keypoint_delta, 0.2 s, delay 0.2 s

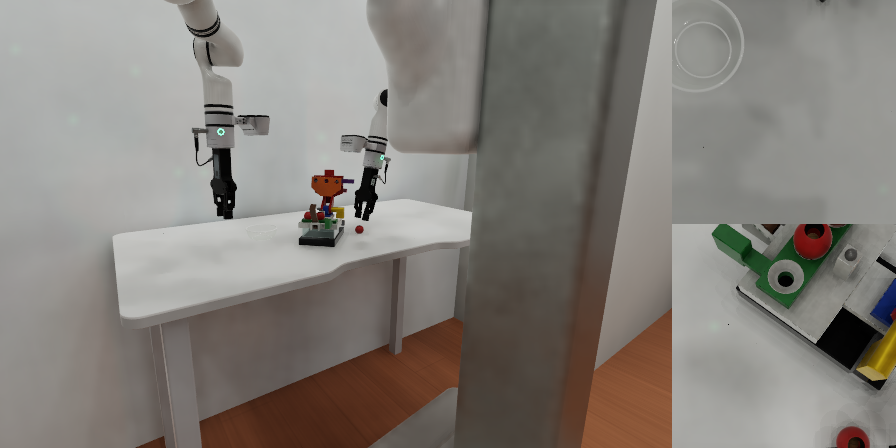R 77 217 990, -18 98 -10, -46 1 89, 35. L -244 158 746, -1 100 -2, 63 -1 -77, 30. Camera 273, 0 24 97, 100 0 0

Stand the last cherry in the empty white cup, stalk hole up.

R495520498500501496496500504 L500500500503500496497500503
